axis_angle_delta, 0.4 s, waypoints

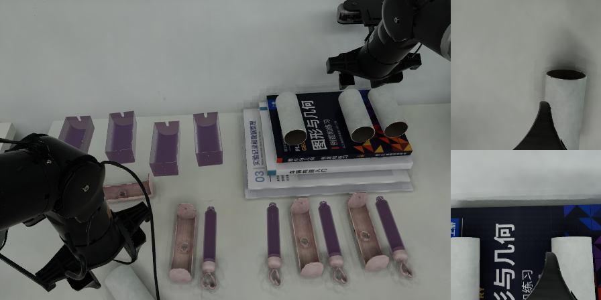R 558 -194 138, 50 2 -87, 2 -100 -1, 50. L 244 204 84, 7 5 -100, 65 -76 1, 50. Camera 12 29 565, 67 3 -74, -1 -100 -4

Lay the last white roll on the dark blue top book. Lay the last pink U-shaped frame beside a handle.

right position: -2.6 6.3 0.4; rotation: 0.23 -0.02 0.97 5.4; gripper: 5.9
left position: 5.1 -0.3 0.6; rotation: -0.21 0.09 0.97 17.1; gripper: 5.0
